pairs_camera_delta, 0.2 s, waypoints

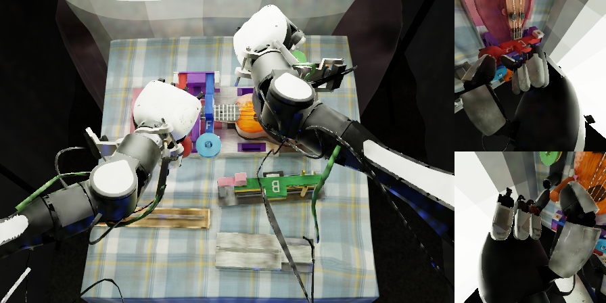R 93 -137 837, 3 33 94, 25 91 -32, 18, tips 41 96 69, 45 57 80, 26 79 3, 39 82 -12, 57 74 -22. L -85 -14 840, 28 39 88, 26 -91 32, 9, tips 24 -90 78, 24 -58 81, 19 -76 14, 35 -76 4, 52 -75 -7. Camera 869, -3 -34 -94

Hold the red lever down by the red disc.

R: position x=-1 y=+3 z=+2 rotation rx=+0.0 ry=+0.1 rz=-0.3 grip=-18 thumb thumb_x=+0 thumb_y=+0 thumb_z=+0 | L: position x=+0 y=+3 z=+7 rotation rx=-0.4 ry=-0.9 rz=-0.2 grip=-3 thumb thumb_x=+0 thumb_y=+0 thumb_z=+0 index index_x=+0 index_y=+0 index_z=+0
